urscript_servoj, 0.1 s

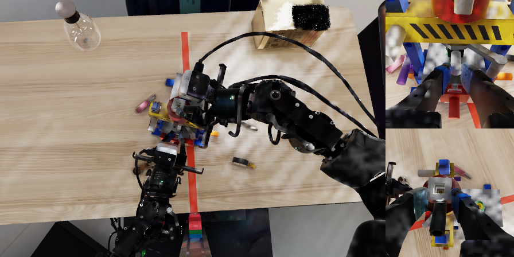R joints 54 39 -70 91 59 26 -34, 324 13 214, 22 74 -64, 96 -29 -1, 24. L joints 11 -12 36 82 -11 18 -9, 291 28 96, 92 -27 -30, -28 -96 0, 12. Camera 154 1 750, 22 -2 -98, -5 -100 1
servoj([0.9489, 0.6860, -1.2217, 1.5852, 1.0302, 0.4478, -0.5978]) # right
rq_move(190) # right
servoj([0.1903, -0.2176, 0.6210, 1.4344, -0.1990, 0.3205, -0.1594]) # left
rq_move(223) # left

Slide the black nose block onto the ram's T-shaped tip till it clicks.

servoj([0.9489, 0.6859, -1.2219, 1.5852, 1.0313, 0.4486, -0.5978]) # right
rq_move(255) # right
servoj([0.1910, -0.2182, 0.6205, 1.4405, -0.2009, 0.3212, -0.1497]) # left
rq_move(188) # left
